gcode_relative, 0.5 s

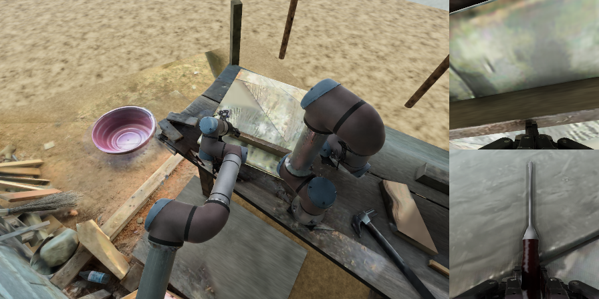R 63 -745 16, -5 -22 -98, -97 24 0, 24. L 534 -470 80, 2 -68 -74, 100 2 0, 0. Camera 15 168 1102, 38 -41 -83, -73 -69 0

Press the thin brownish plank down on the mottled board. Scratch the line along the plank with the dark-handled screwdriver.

T1 G91 G1 X0.2 Y1.1 Z35.8 A-0.1 B0.0 C0.0 S0.0
